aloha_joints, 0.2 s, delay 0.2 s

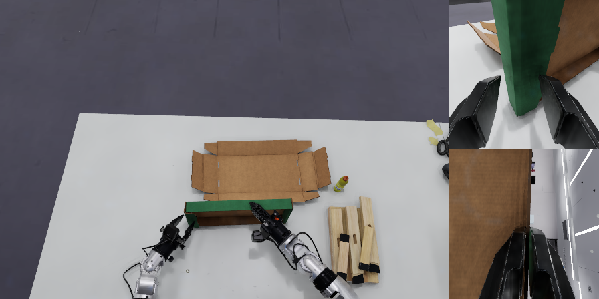R joints -21 -43 40 -11 -41 1 -4, 346 -28 157, 74 67 -2, 5 -2 100, 3. L joints 8 42 -1 -9 -34 11 -28, 317 175 88, 81 -51 -27, -53 -85 2, 37. Camera 42 37 1137, 45 2 -89, 1 -100 -2
[0.144, 0.732, -0.011, -0.158, -0.591, 0.200, -0.486, 0.43, -0.359, -0.754, 0.694, -0.197, -0.712, 0.012, -0.068, 0.03]

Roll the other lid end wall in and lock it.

[0.102, 0.688, -0.068, -0.189, -0.555, 0.245, -0.394, 0.44, -0.355, -0.758, 0.699, -0.197, -0.707, 0.014, -0.053, 0.00]
